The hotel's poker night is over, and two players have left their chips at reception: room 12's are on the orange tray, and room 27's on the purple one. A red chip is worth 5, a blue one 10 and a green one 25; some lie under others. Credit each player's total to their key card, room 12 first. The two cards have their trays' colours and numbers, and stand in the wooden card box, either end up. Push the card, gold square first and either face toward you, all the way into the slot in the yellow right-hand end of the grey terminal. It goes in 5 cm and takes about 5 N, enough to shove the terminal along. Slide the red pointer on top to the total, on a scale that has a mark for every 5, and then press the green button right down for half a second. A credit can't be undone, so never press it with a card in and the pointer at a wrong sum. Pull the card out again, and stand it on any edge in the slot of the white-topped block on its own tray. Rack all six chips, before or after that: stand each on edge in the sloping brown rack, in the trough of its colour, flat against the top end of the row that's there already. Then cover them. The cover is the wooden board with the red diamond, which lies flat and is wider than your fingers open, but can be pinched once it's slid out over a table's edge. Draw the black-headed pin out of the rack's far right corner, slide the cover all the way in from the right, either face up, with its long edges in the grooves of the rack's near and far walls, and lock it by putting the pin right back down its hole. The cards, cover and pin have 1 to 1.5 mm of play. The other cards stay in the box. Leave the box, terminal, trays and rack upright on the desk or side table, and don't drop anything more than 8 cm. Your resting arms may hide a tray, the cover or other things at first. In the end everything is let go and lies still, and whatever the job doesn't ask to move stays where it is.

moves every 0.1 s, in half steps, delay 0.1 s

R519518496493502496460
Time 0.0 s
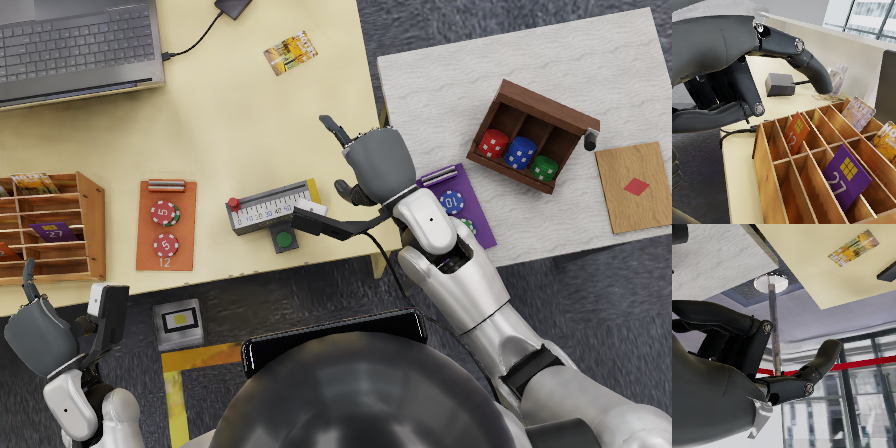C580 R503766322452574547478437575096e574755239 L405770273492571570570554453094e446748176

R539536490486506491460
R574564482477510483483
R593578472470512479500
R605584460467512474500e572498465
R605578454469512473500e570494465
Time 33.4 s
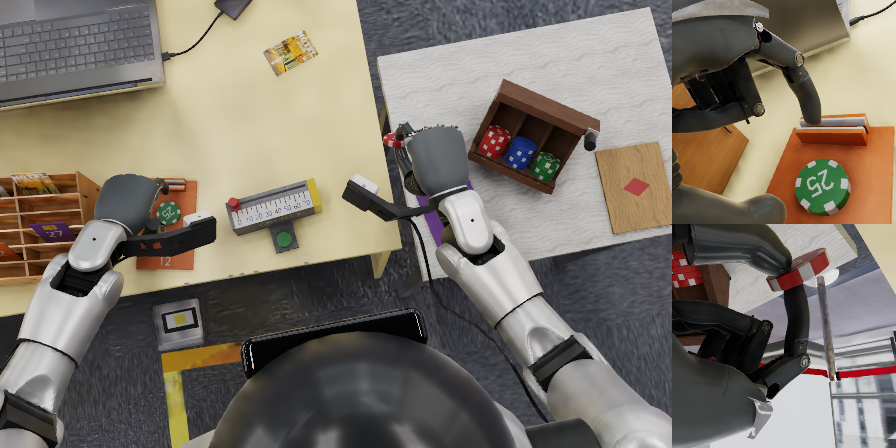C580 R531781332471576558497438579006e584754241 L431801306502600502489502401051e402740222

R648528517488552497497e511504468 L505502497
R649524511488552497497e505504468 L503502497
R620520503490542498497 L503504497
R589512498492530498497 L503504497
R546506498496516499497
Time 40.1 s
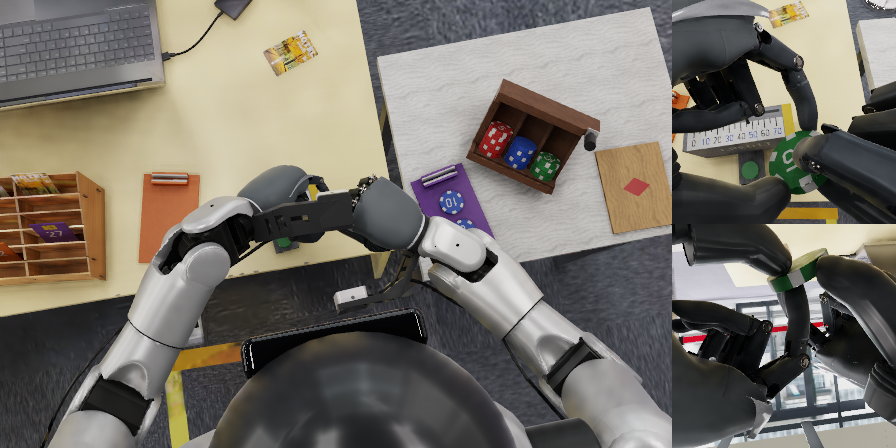C580 R501767298428561533450421536006e589753242 L498765298551579467472479406036e432745229

L500502500500500500512
hold
hold
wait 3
L486476509
L471452518
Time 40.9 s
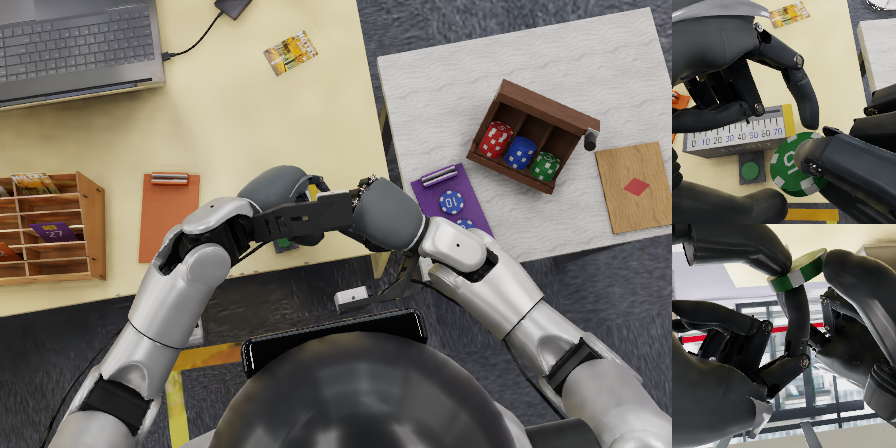C580 R502767298428561533449422536006e589753242 L497765298551579467472479406045e432745230

R518504520496514501497 L477462519
R538510541492526500497 L492488508
R572520564487540501497
R597528579484552500497
R612534577482556498497
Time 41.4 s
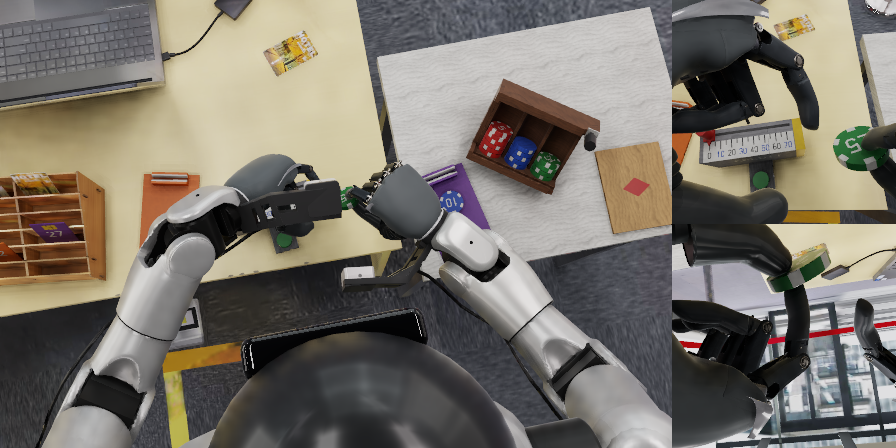C580 R511770308436563543460424552006e591753239 L494760301552579467472480406045e430744231

R616536565482554498497
R623536553482552498497
R627538547484552498497e506502466
R629536536486550497497e502502464
R630536525484550498497
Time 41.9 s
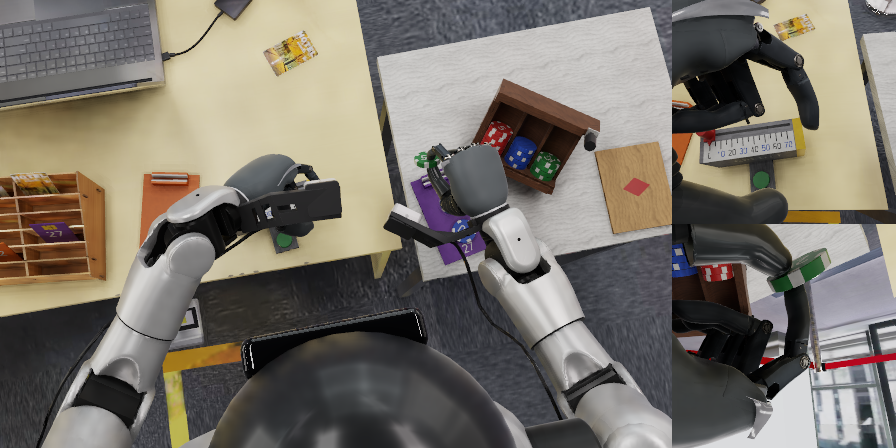C580 R542779323462572558490434575006e594753232 L494760301551579467472480406045e430744231

R634534516484548496497 Le511502496
R635532510486548497497 Le511502496
R635530500489548495497 L507500495
R635528492489546495497 L503500497
R609520488491536496497
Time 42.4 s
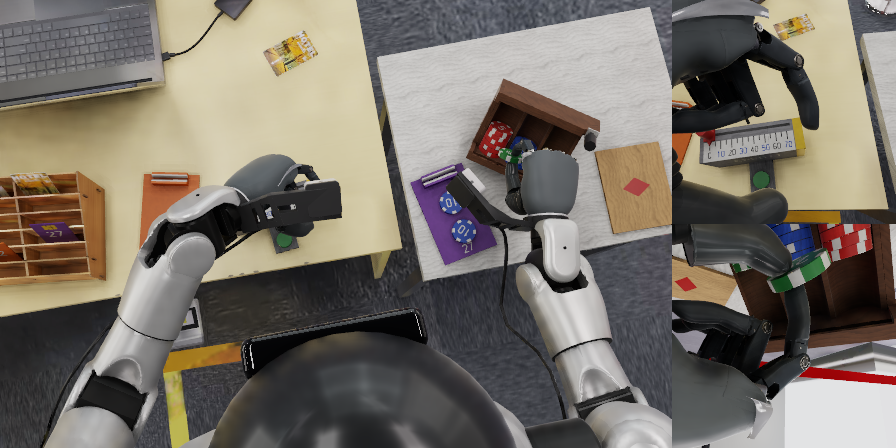C580 R576787326490580559523444580006e597753225 L494760301551579467472480406045e431744231

R583514488493526496497e496500483
R541508493496514499497e490502490
R513502497
hold
hold
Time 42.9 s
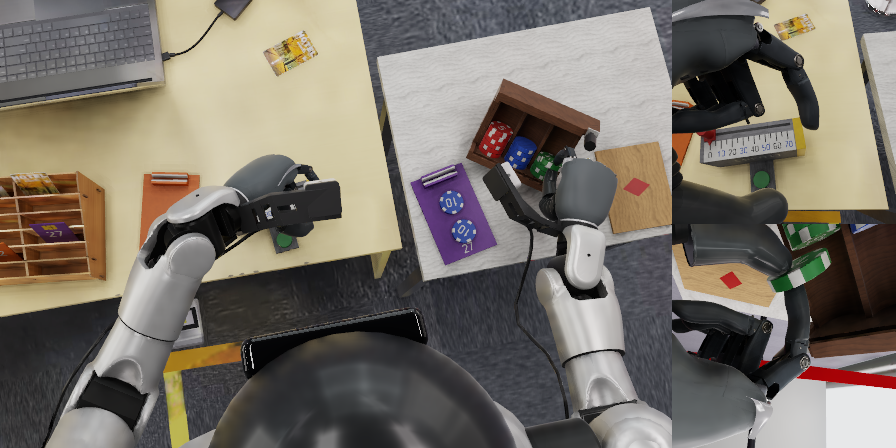C580 R590790324501583556535447577006e597753223 L494760301551579467472480406045e432744231

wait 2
R502514509498502489497
R503528515497504479497
R498530518499502487497
R500524516
R501512513500498500514
R500500510500498500514
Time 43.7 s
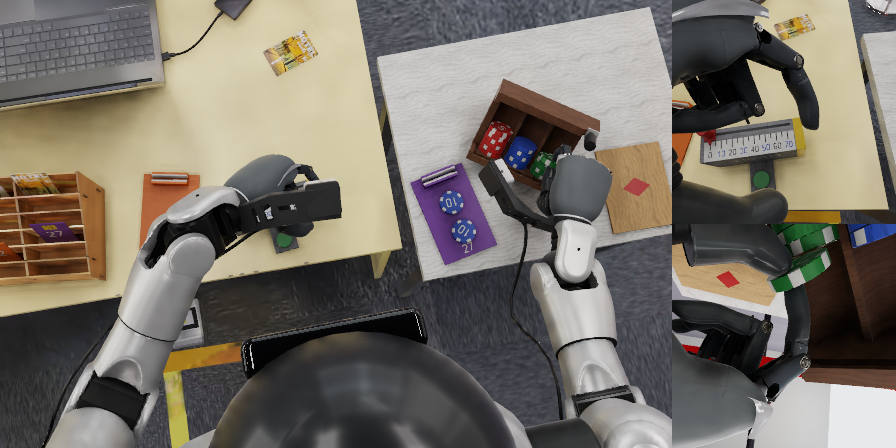C580 R591795327510583555531445577006e595753227 L494760301551579467472480406045e432744231

R499496506500500500509
Re492502500
hold
hold
hold
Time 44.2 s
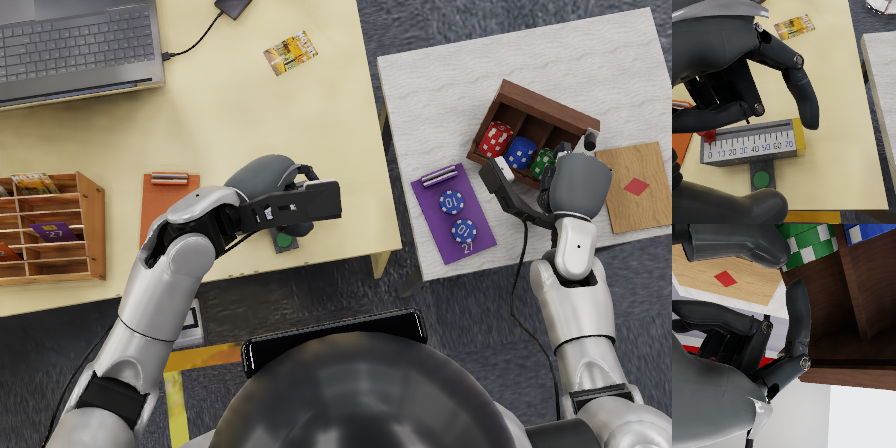C580 R591795328510583555532445577012e594754227 L494760301551579467472480406045e432744231

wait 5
R497488493
R493478486
R466476470489494504540
R440478458478486507540
R409502440463478508523
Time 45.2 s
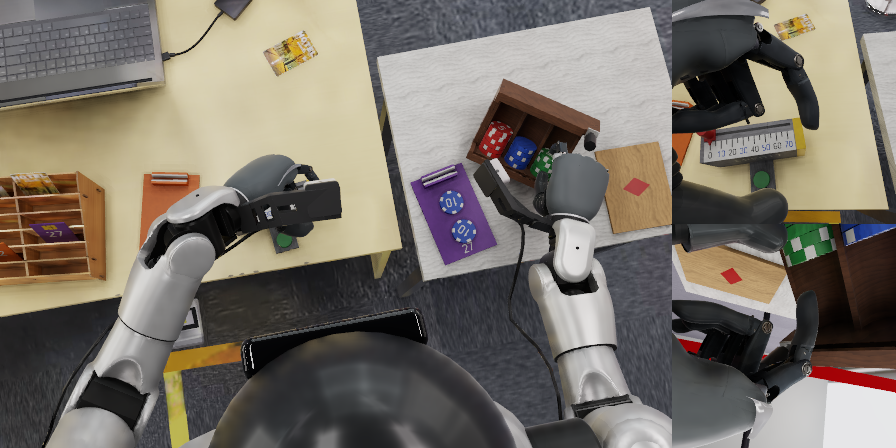C580 R586791325506586551530450581039e594753223 L494760301551579467472480406045e432744231

R393528428454472506506
R393544418450470503500
R403550412451470501500e477502476
R431544425461476499500e474502480
R450534441473484500500
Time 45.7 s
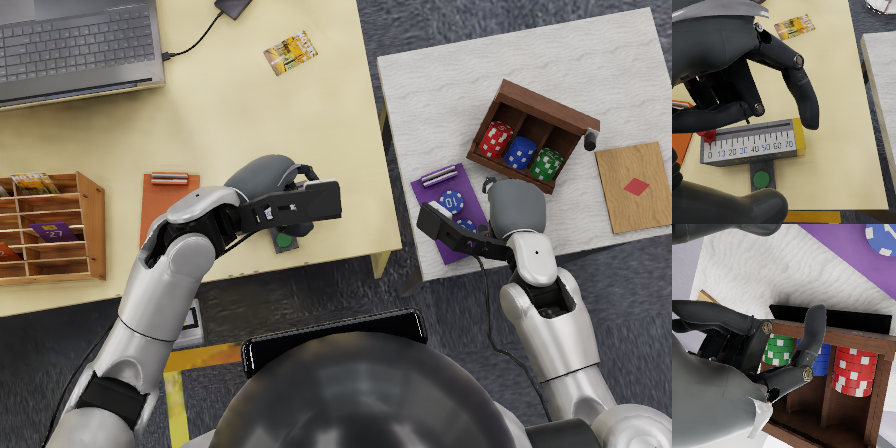C580 R562799306496599512508488599050e593753217 L494760301551579467472480406045e432744231

R477518468486492499500
R491506488
hold
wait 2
R501520496
R501538496
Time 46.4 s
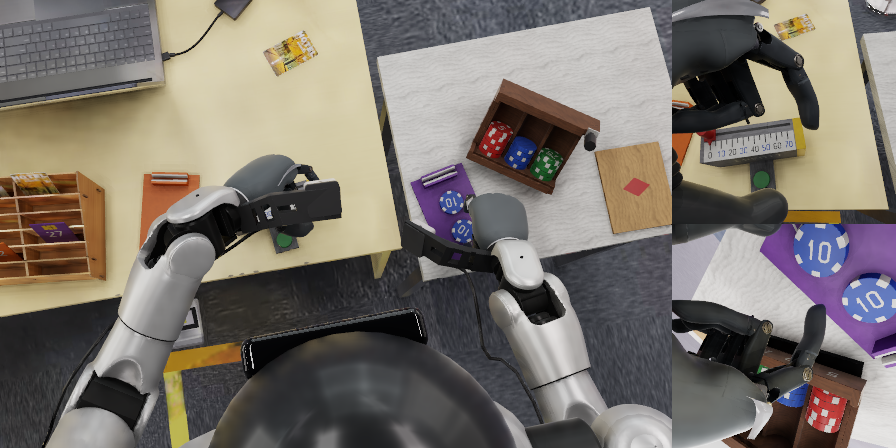C580 R558803300496600503503497600050e591753215 L494760301551579467472480406045e432744231

R498538498500500500496
R498530502
R498520502500498500495
R498514500
R500506502502500500468
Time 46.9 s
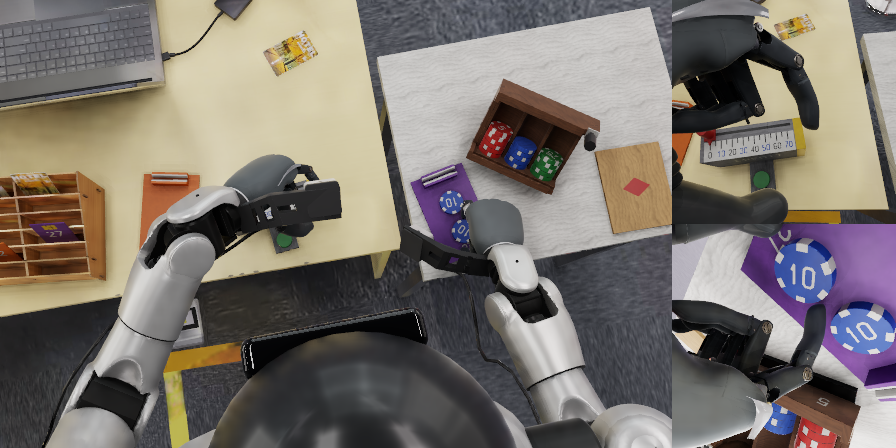C580 R558810300496600503503497600048e590754216 L494760301551579467472480406045e432744231

R500504502500500500470
R500504500500500500482
R500504500498500500482
R500504498498500500482
R500504498
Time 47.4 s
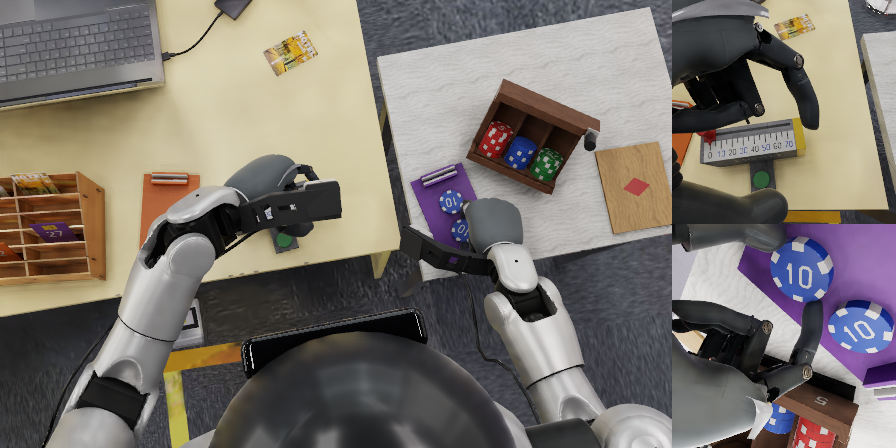C580 R558810300496600504503496600036e590754217 L494760301551579467472480406045e432744231

R500504498
R500504498
R501504496
R501504496
R500490498 L502506511509500496479
R500476498 L501512521522498493479
R481458502498494508490 L490522524543504493490
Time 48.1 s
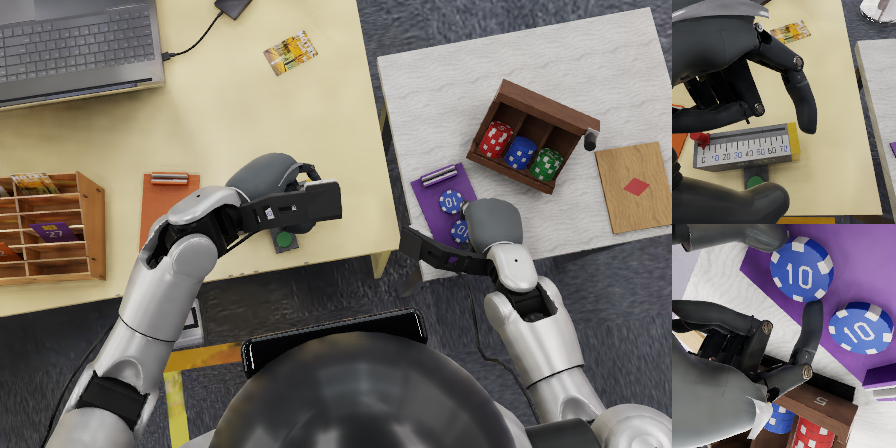C580 R557809300496600503503497600036e590754217 L495760302554580472471486405033e431744231

R462450504495490513490 L483528523557512492500
R415464503487478530490 L471538500564524498500
R374482502480466545490 L470538479569534505500
R361484497474460550490 L470536469552532508500
R364474496472460549490 L474530469535526508500
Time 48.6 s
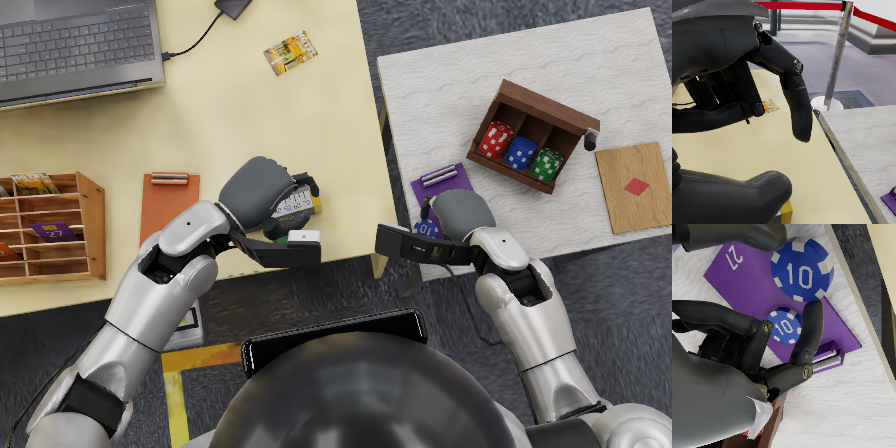C580 R538802299472595487482508598036e587755223 L492766302556583505453536419026e422745228

R368456495472458551490 L483516486517512506500
R370444493469456555490 L490508498505502503500
R387428503464458558490 L495500503
R399416512462462557490
R432422528471474545490
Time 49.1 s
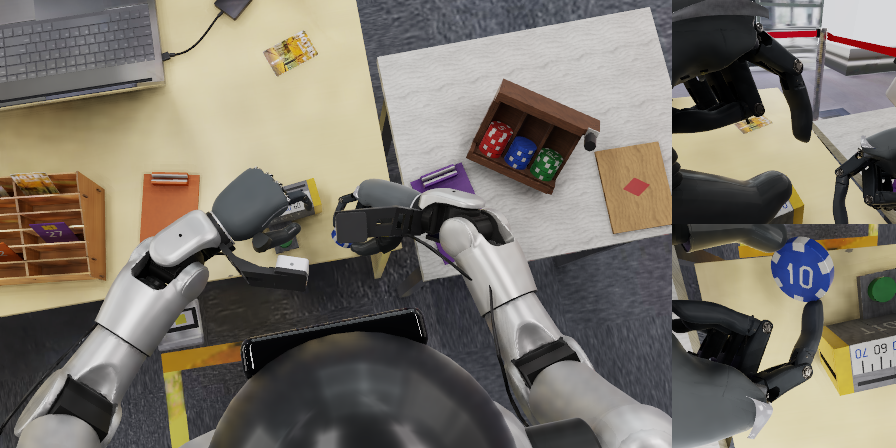C580 R506789295445562445441517579036e576754243 L490769299554583510446544428026e419744228

R458436531478484534490 Le488492509
R483466523488494518490 Le490492510
R493488511 L494500507
hold
L505500497
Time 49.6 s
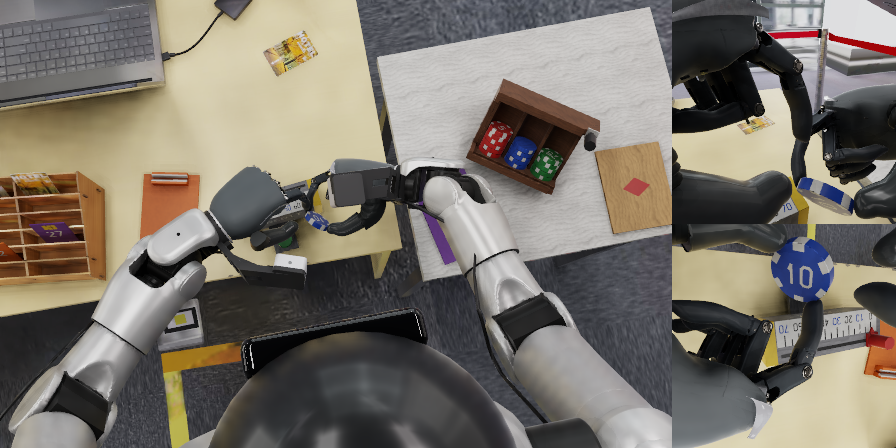C580 R498778300440543432430514570036e570749256 L489769299554584511446544428026e418744229

L503500497
hold
hold
hold
hold
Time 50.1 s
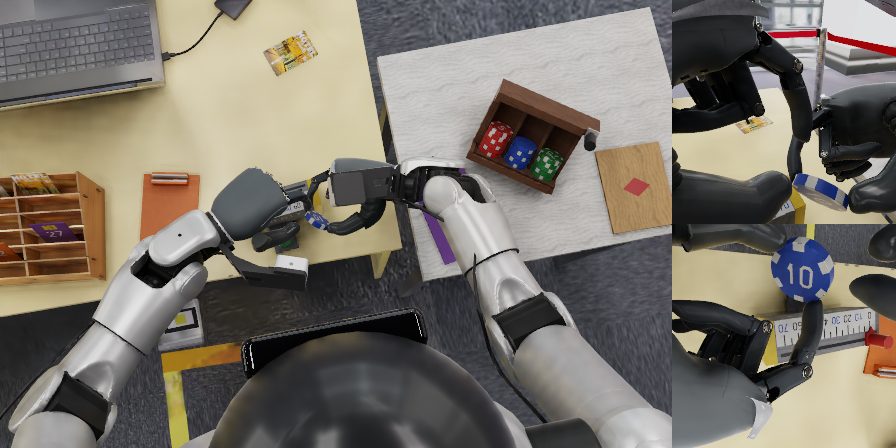C580 R498778300440542432430514570036e570749256 L490769299554584510446544429026e418744229

L508516502502498502500
L516534504
L524538501502498500500
L528534502
L521520499498500500475
L511506498498502500475
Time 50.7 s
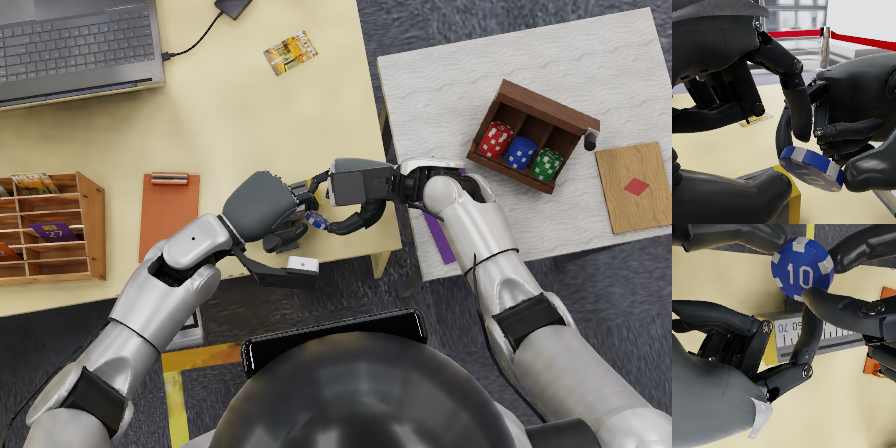C580 R498778300440542432430514570036e570749256 L493777300552584513447544428017e423744230

L504498499500500500495
R500500500500500498483 L504498499
R498500500500500498483 L502498498
R498502498500500500483 L503498497
L503500497
